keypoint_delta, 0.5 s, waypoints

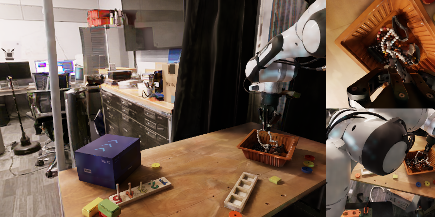R 464 344 928, 0 100 -2, 20 -1 -98, 7. Camera 466, -1 25 97, 100 3 0

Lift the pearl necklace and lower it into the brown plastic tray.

R471545461504499497501500511
